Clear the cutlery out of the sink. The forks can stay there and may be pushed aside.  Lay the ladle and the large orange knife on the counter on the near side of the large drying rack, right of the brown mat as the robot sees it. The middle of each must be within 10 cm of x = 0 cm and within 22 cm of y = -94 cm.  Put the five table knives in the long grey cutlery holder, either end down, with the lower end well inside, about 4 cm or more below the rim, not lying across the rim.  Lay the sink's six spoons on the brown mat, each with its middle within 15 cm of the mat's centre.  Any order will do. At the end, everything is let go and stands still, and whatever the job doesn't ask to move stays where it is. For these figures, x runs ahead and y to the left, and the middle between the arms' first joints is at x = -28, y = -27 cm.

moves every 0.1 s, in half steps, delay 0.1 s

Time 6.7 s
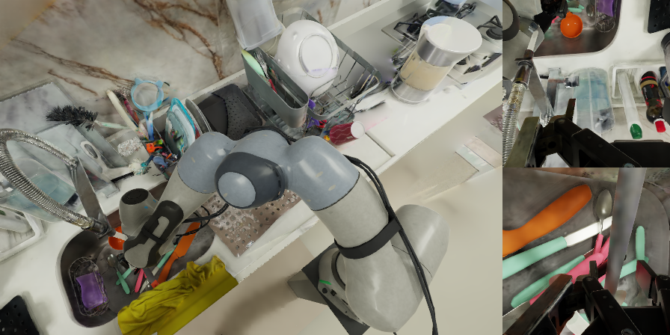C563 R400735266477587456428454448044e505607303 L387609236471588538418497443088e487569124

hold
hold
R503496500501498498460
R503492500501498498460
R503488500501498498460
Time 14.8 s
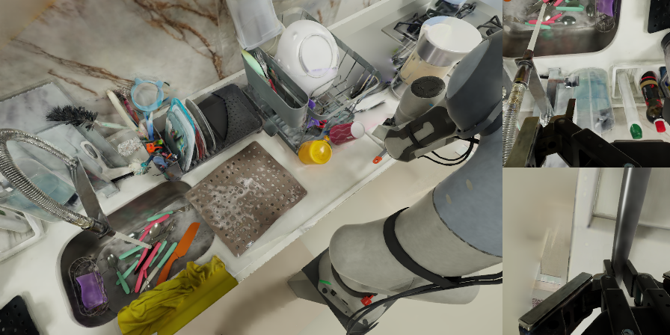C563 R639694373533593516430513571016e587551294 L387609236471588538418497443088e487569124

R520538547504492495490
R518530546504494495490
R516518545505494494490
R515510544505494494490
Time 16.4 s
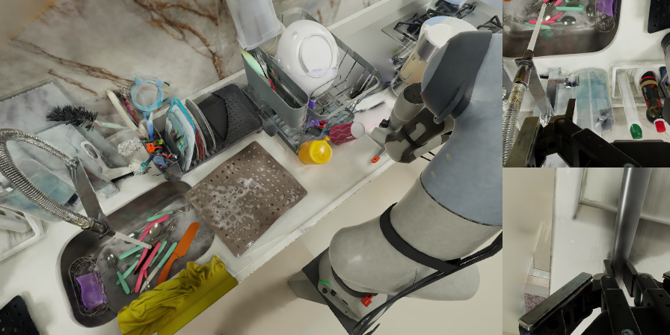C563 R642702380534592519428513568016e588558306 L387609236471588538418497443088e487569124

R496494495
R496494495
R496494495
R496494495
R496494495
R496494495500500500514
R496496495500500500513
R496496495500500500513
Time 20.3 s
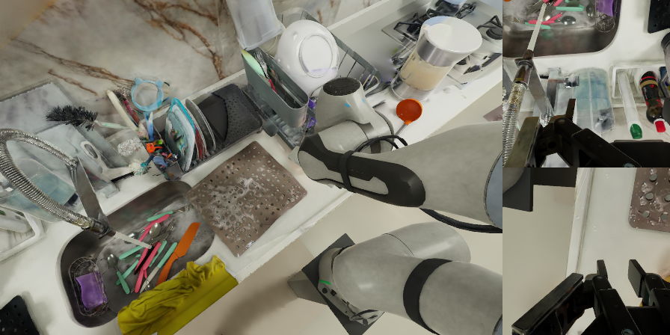C563 R556674324515598487431520569029e579545238 L387609236471588538418497443088e487569124

R335500440491508518500
R327506441491508518500
R319514442491508518500
R310524450491508518500
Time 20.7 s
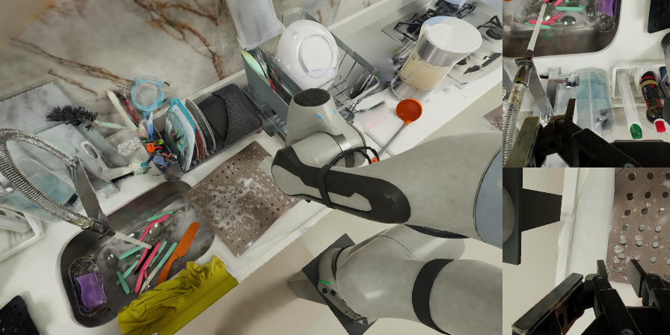C563 R534675313506598483431516570029e581545239 L387609236471588538418497443088e487569124

R302532457491510518500
R298542464490510517500
R295550467488510516500
R292558467487510518500
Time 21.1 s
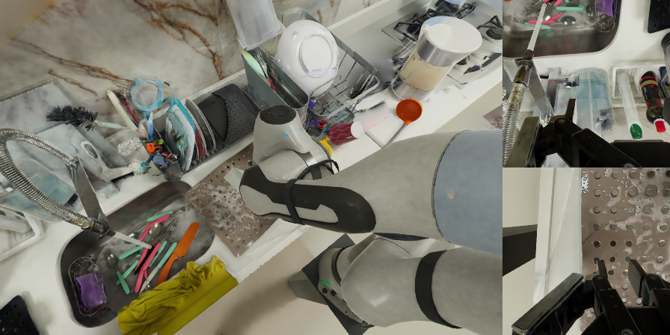C563 R509678305497598483432510572029e576543247 L387609236471588538418497443088e487569124

R291564469487512518500
R291572469488512516500
R293578470488514516500
R293586473488514516500
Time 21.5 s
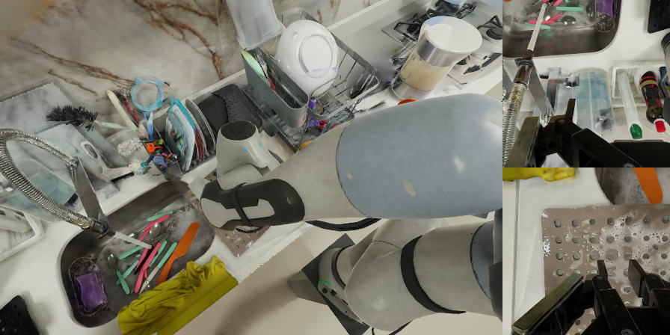C563 R482685300488597481434507575029e561543262 L387609236471588538418497443088e487569124

R295594474491516516500
R298604476491518516500
R301612479491518516500
R307622481492520514500
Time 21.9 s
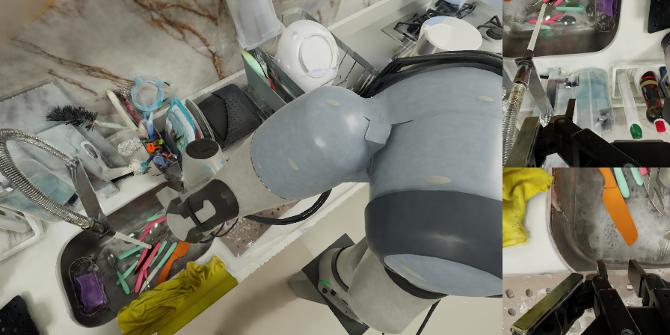C563 R457696296481596481437503578029e541550276 L387609236471588538418497443088e487569124

R311630486493520512500
R318636489496522509500
R325640494497520508500
R342632497500518503500
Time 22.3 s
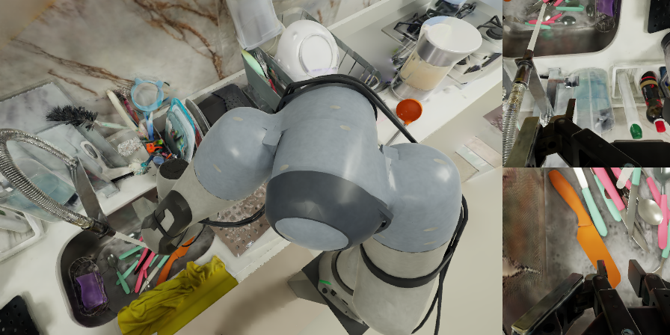C563 R433711293475595482443500582029e521565283 L387609236471588538418497443088e487569124

R360624500502516501500
R389602502504514498500
R413582503502512497500
R444556505501508498500
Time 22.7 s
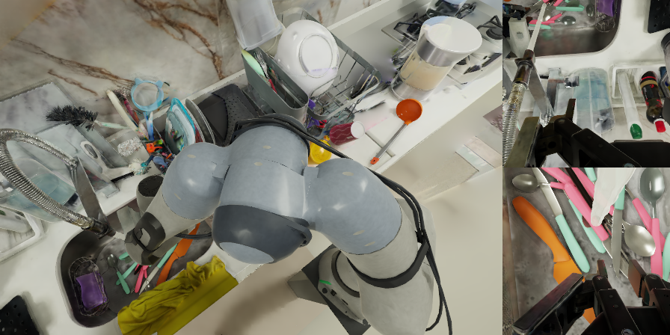C563 R415726292474595485448499586029e506580282 L387609236471588538418497443088e487569124

R466536505498506499500
R482524507
R491520506
R494520505
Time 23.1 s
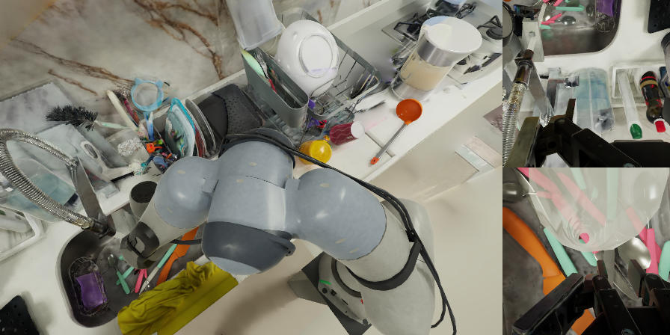C563 R410729292474596487450498586029e502586279 L387609236471588538418497443088e487569124

R494520501
R494520501
R494516501
R496512502
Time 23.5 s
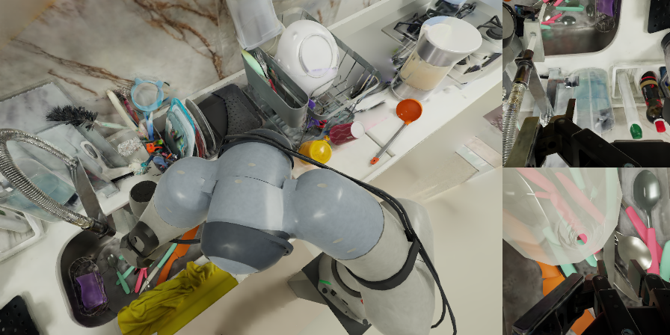C563 R410731292474596487451499587029e502587280 L387609236471588538418497443088e487569124

R498504503
hold
R500494497
R501494496
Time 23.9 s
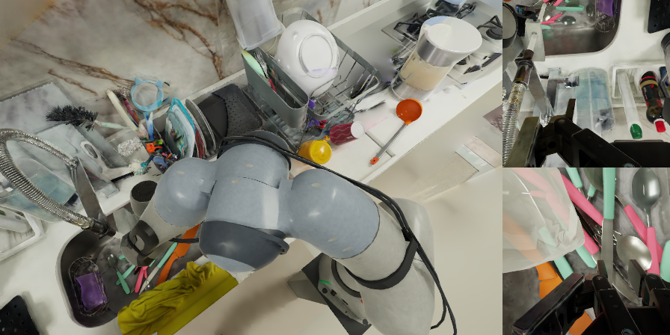C563 R409733293474596487451499587029e501588280 L387609236471588538418497443088e487569124

R502494494
R504496495
R504496498
R503496500
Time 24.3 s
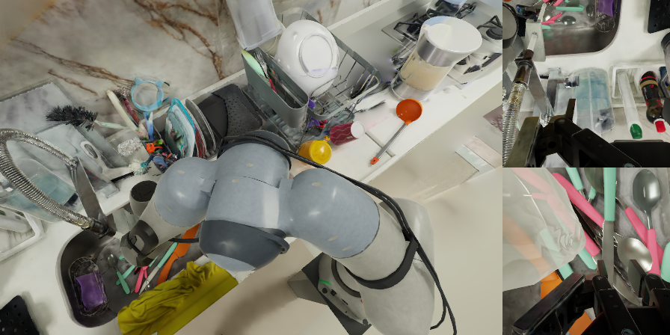C563 R409732292474596486451500587029e501588281 L387609236471588538418497443088e487569124

R504496501
R504496501
R498518496500502500500
R493538492500506500500
R486560489
R478578489
R472574494
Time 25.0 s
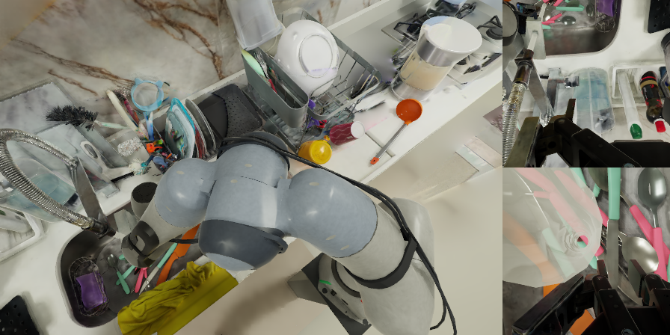C563 R410735291475596485452501588029e500590281 L387609236471588538418497443088e487569124

R470566497503504502500
R471554498505504504500
R471542498505504504500
R474538498505504504500
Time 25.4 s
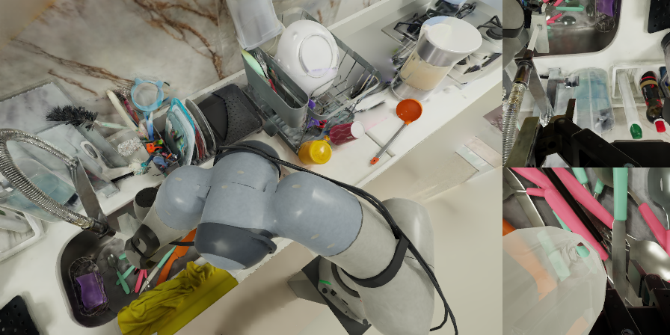C563 R408743290475596485452502588029e497597281 L387609236471588538418497443088e487569124

R476536499505504504500
R479530502505504504500
R482524501505504504500
R483520502505502504500
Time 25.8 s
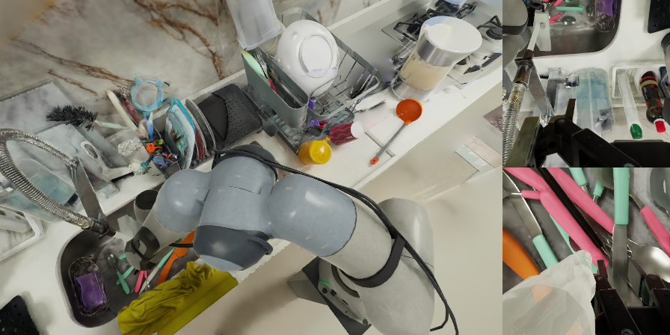C563 R407746290475596485453502588029e496600281 L387609236471588538418497443088e487569124

R484516501
R486514502
R487514500
R490514500
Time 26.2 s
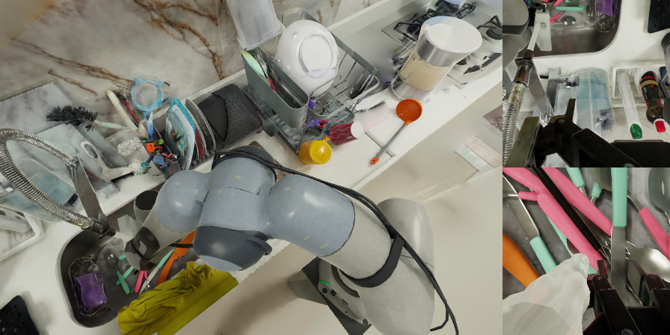C563 R406746290474595485453501588029e496601281 L387609236471588538418497443088e487569124

R494512501
R498508503
R498502506
R501498506
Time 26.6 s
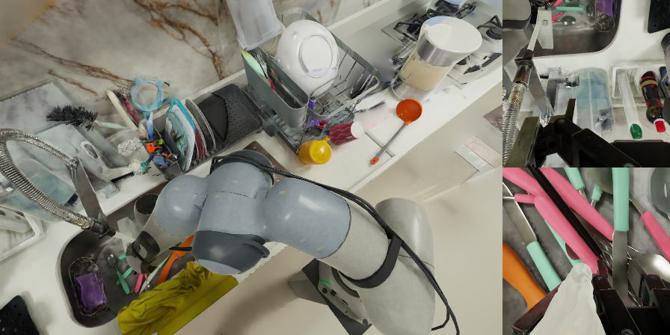C563 R405749289473595487453499588029e495603280 L387609236471588538418497443088e487569124

R500496503
R503496500
R504496498
R502496497
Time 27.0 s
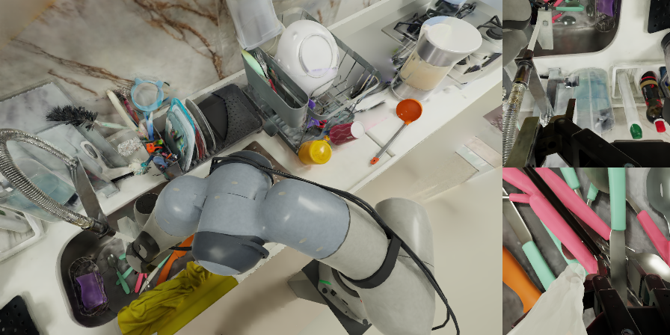C563 R405749290473596487453499588029e495603280 L387609236471588538418497443088e487569124

R502496497
R502496497
R502496497
R504496498
R503496500498500499471
R503496500498500499471
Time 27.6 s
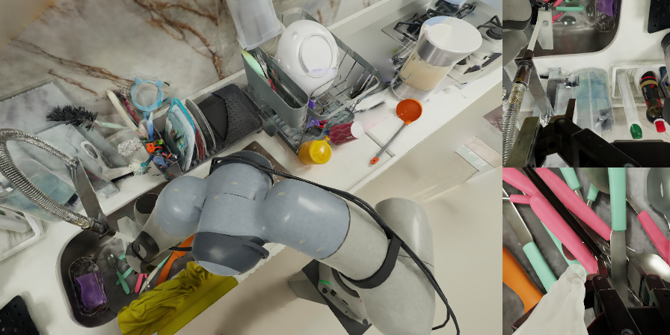C563 R405749290473595487454499589027e495603280 L387609236471588538418497443088e487569124

R503496500498500499474
R503496500500500497485
R503496500500500497485
R503496500500500500485
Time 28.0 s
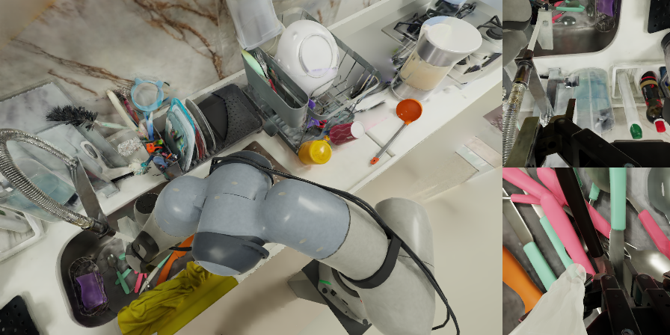C563 R405748290474596487454499589015e495603280 L387609236471588538418497443088e487569124

hold
hold
hold
hold
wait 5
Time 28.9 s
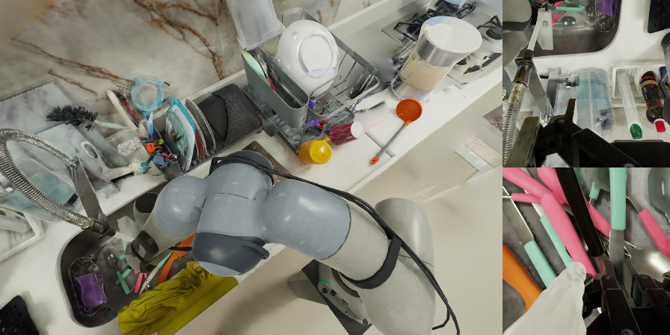C563 R405748290474596487454499589015e495603280 L387609236471588538418497443088e487569124

hold
hold
hold
hold
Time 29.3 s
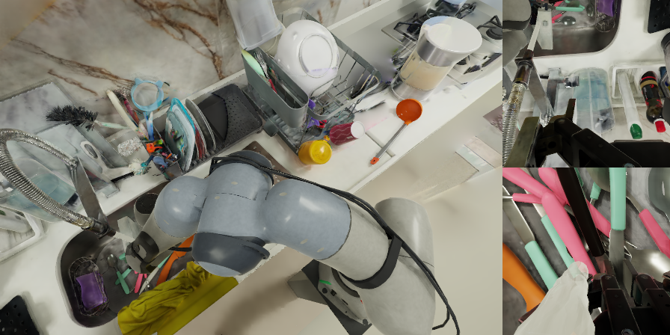C563 R405748290473596487454499589015e495602280 L387609236471588538418497443088e487569124

hold
R502486501
R502470501499498502490
R506450505496496505490
R512436507494494508490
R520438510493492510490
R523446512494490508490
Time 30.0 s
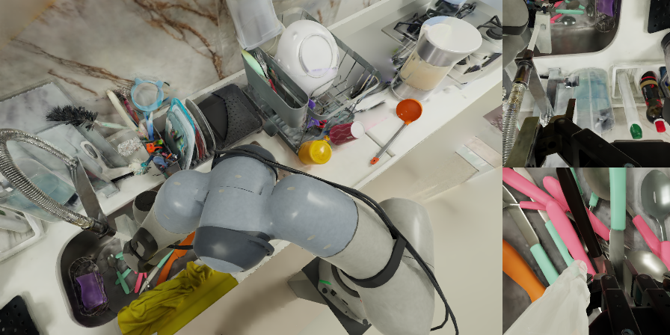C563 R405742290471595486454499589015e497598281 L387609236471588538418497443088e487569124

R520466510496492505490
R514484505498494503490
R507496500
R502502497
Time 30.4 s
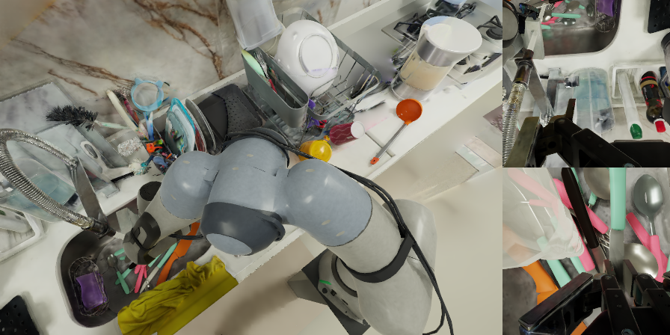C563 R408736291469593483452500588015e501592286 L387609236471588538418497443088e487569124

R500504497
hold
R498502503
R498502503
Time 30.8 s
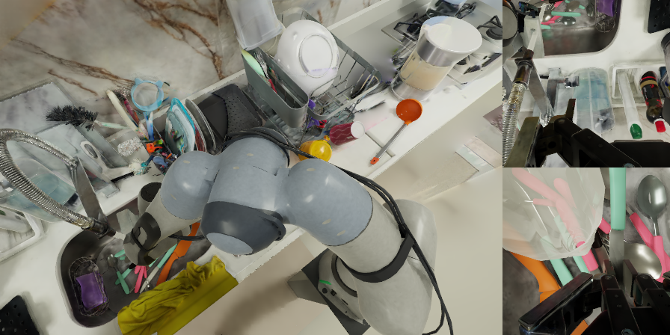C563 R408736291469593483451500587015e501592286 L387609236471588538418497443088e487569124

R498502503
R498504503
R497504500
R498504499
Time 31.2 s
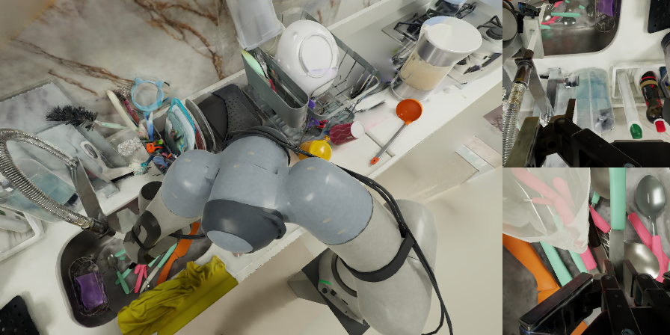C563 R408736291468593482451500587015e501592287 L387609236471588538418497443088e487569124

R498504499
R498504499
R497504500
R497504500
R508482506499496504490
R519460512497490508490
R541416526499480512490
R566374539502470514490
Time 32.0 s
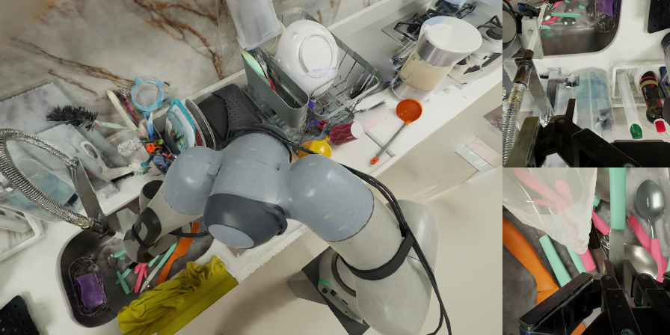C563 R408734292466592481448499585015e503590289 L387609236471588538418497443088e487569124

R587336547508462513490
R604316548513456512490
R618314543518454506490
R626320539522452504490
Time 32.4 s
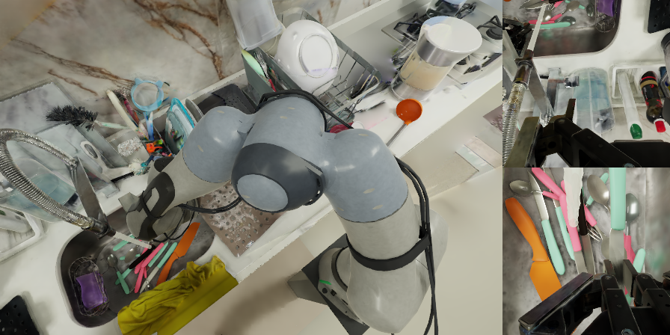C563 R414714300460589478434490575015e516577297 L387609236471588538418497443088e487569124

R628328543527452500490
R627336547531452498490
R628342556535454494490
R626344562537456490490
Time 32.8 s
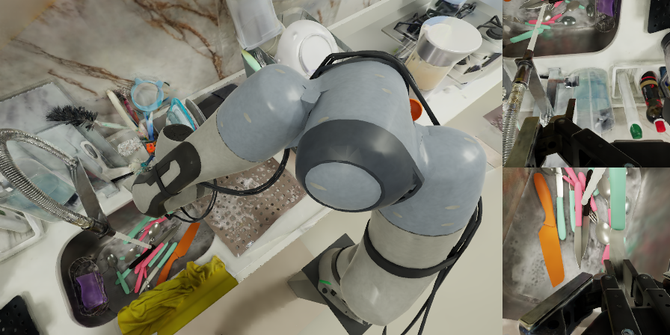C563 R428689309461590479419478555015e535558290 L387609236471588538418497443088e487569124

R627348567540458487490
R626348572542458487490
R627352580542460487490
R629354584541460486490
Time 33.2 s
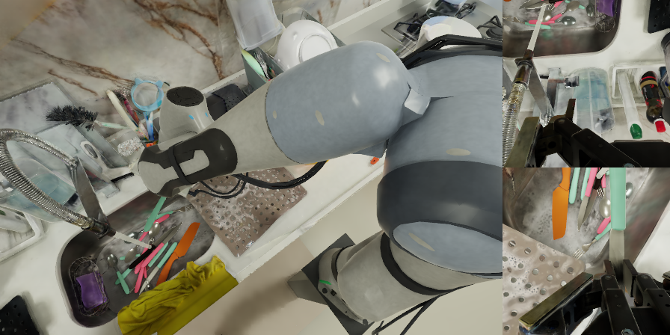C563 R442667319467594488409472530015e549547276 L387609236471588538418497443088e487569124

R630356590538462486490
R629358591538462486490
R628362593537464488490
R627364595535464486490
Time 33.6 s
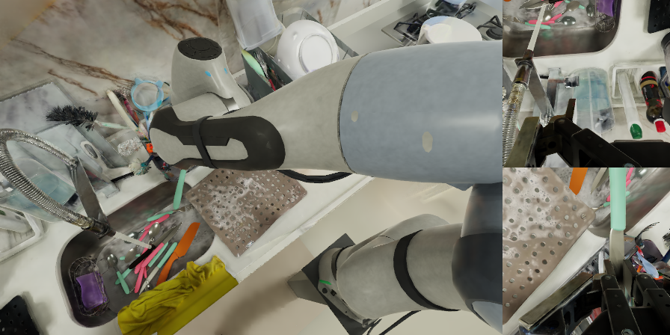C563 R458647333472596499404472504015e560543262 L387609236471588538418497443088e487569124

R625364596532464487490
R623364599532466487490
R621364603530466487490
R621366603530466487490
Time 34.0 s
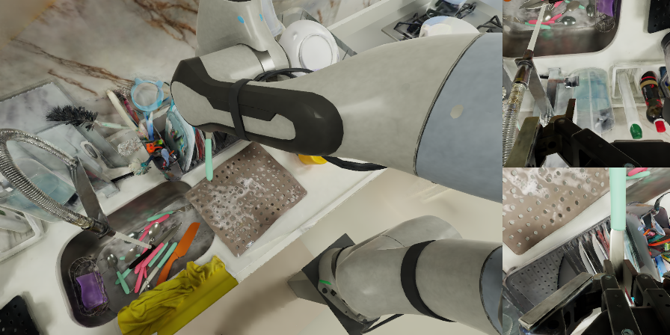C563 R474629347474596509405476481015e568542253 L387609236471588538418497443088e487569124

R617374600528468486490
R614382598528472486490
R613396597525474486490
R610406597525476486490
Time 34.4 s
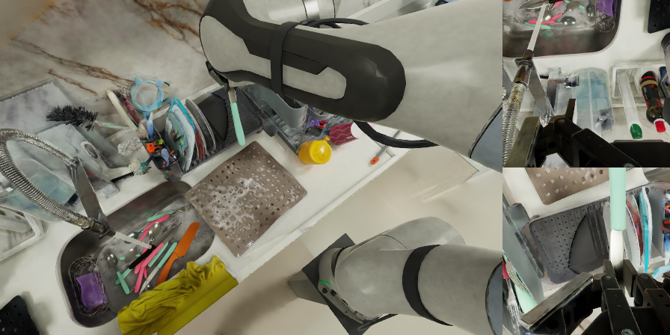C563 R490612363475595519410484460015e571542251 L387609236471588538418497443088e487569124

R610424600522478487490
R609436604522480487490
R600456597518486489490
R587470595517490490490
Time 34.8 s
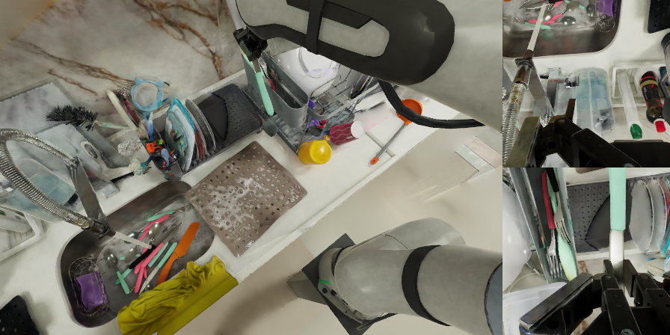C563 R504602377475593527416492447015e573542252 L387609236471588538418497443088e487569124

R565484583514494491490
R552490574512496491490
R535492554509498492490
R526492539506500492490
